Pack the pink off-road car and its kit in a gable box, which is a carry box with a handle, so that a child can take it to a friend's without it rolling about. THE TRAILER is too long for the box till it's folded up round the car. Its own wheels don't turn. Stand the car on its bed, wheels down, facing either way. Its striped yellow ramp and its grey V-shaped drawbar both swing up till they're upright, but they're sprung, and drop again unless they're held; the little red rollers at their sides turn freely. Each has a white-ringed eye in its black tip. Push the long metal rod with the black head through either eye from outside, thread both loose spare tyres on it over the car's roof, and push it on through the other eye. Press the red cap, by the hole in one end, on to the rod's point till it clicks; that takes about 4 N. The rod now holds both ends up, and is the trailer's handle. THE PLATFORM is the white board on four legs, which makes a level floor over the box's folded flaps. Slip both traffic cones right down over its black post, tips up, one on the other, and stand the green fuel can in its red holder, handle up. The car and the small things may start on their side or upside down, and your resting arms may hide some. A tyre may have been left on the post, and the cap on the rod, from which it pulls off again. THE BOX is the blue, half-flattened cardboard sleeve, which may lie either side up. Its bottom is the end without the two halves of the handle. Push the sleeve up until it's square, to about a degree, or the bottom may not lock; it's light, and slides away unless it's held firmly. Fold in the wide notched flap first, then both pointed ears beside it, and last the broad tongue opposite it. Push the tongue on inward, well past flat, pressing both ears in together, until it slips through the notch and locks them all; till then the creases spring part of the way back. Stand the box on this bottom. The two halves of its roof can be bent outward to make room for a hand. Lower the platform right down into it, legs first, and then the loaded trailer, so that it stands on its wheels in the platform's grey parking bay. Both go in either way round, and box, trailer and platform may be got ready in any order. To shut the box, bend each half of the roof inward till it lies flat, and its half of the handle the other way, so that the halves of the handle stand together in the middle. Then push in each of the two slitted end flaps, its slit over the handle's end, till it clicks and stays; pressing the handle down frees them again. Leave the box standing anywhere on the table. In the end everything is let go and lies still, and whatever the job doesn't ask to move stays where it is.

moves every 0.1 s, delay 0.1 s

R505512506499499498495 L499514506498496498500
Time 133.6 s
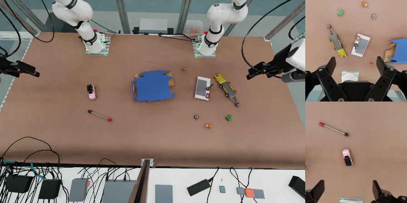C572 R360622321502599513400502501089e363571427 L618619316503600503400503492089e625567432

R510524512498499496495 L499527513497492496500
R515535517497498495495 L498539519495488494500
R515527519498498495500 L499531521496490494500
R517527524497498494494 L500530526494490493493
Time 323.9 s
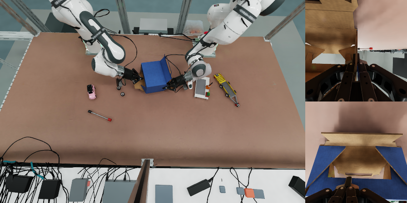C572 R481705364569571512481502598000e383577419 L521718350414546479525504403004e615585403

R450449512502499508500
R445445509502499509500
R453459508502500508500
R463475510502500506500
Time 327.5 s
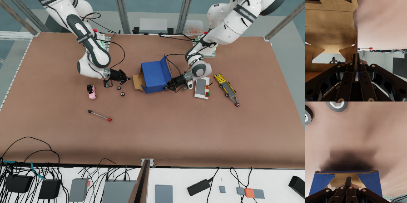C572 R455712367566573518478497597000e376574422 L521718350414546479525504403004e615584403

R499538486497502496500
R500535488497502497500
R501525488497502498500
R502516489497502498500
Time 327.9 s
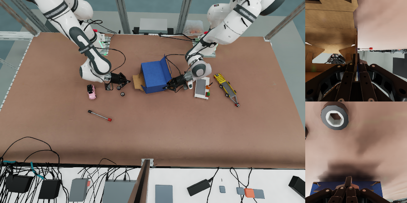C572 R454722366567572518477497597000e376579414 L521718350414546479525504403004e615584403

R510508491497503498500
R517505493497503498500
R523504496496502499500
R528505498496502499500
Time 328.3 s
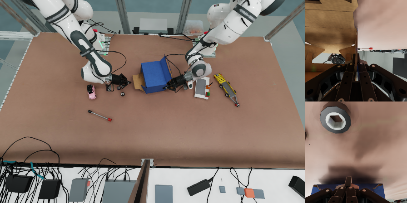C572 R456723365568571518478497597000e377581412 L521718350414546479525504403004e615584403

R522507498497502500500
R515508497497502500500
R511501495498502500500
R512494495498503500500
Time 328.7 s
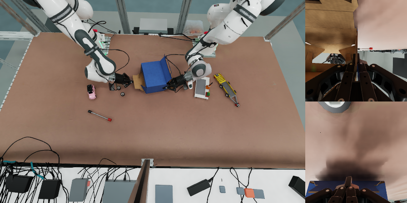C572 R461723366568571518477498597000e379582412 L521718350414546479525504403004e615584403

R516488496498503500500
R519483498498503500500
R522480500498503500500
R523478501498503501500
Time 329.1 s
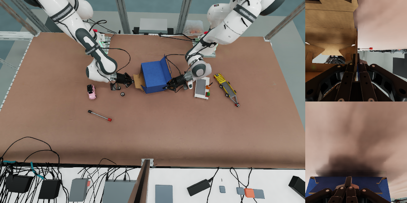C572 R465721366569570518476498597000e380581412 L521718350414546479525504403004e615584403

R526478502498503501500
R530479504498503501500
R534484505498503500500
R535488506499503500500
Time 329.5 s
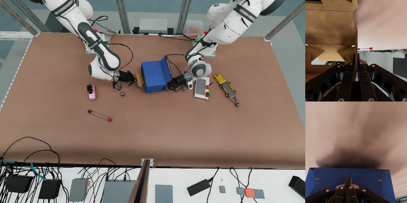C572 R472716367568571517477499597000e382580415 L521718350414546479525504403004e615584403

R536495505499503500500
R534499505499503500500
R528502503499504499500
R526507501500504499500
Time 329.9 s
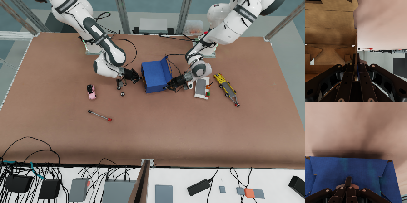C572 R480713370568572517476500597000e384579417 L521718350414546480525504403004e615584403

R523510500500504499500
R522512499500503499500
R522512499500503499500
R521510499500503498500 L497497499
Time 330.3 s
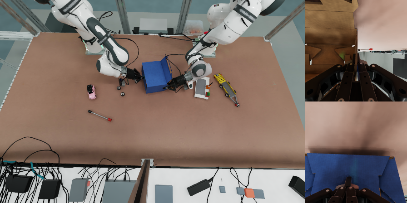C572 R483714371567572516477500597000e386580416 L522718350414547480525504403004e615584403

R520510499500503498500 L497497499
R520511499500503499500 L497497499
R521512499500503499500 L497497499
R522513500500503499500 L497497500
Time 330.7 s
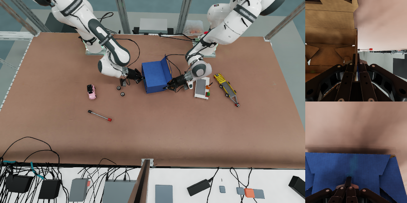C572 R485715371568572517477499597000e387581415 L522718350414547480525504403004e615584403

R520512499500503499500 L497498500
R516510498500503499500 L498498500
R513508498499504499500 L498499500
R511507497499504499500
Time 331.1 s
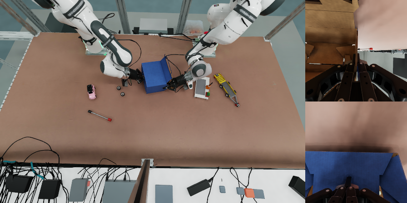C572 R487716371568572517476499597000e388583414 L521718350414546480525504403004e615584403

R511506497499503499500
R511506498499503499500
R510505498
R507504498
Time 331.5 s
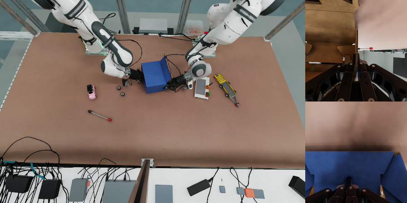C572 R489717371568571516479499598000e389584413 L521718350413546480525504403004e615584403

R503503497
R500501497
R499499498
R498499499
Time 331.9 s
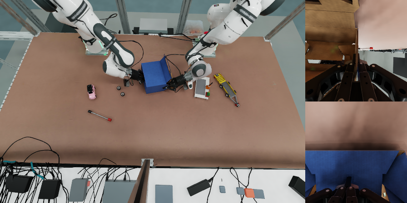C572 R491718371569571515480500598000e390585412 L521718350413546480525504403004e615584403

R497499500
R497499500
R497499500
R497499500
R497499500
R497499500
R497499500
R495497500
R492496500
R489494500
R487493500
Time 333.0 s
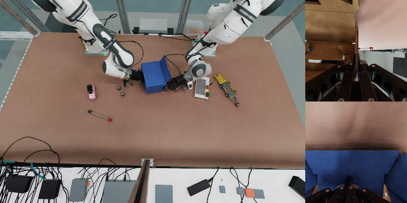C572 R490718370569571514480500598000e390585411 L521718350413545480525504403004e615584403

R485492501
R484491503 L501501499
R483491505 L502501499
R482491507 L502501499
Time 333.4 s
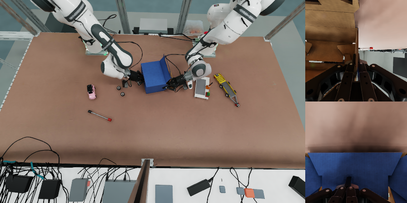C572 R488718368569571513481501598000e388585411 L521718350413545480525504403004e615584403

R481491507
R480491507
R476488507
R474485506501497500500
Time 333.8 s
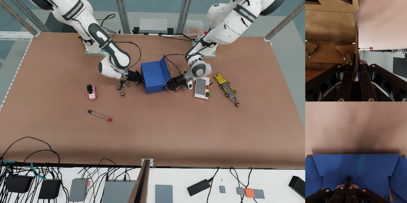C572 R485717367569571512482501598000e387583413 L521718350413546480525504403004e615584403

R468471505501497502500
R464457505500497503500
R458441505500497506500
R454430507501498507500
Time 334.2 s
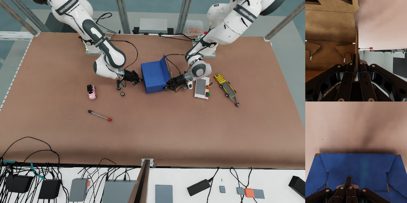C572 R479711364570571512481502598000e383579417 L521718350413546479525504403004e615584403

R452424509501499509500
R450423510501500510500
R460447513502500508500
R470471515502500507500
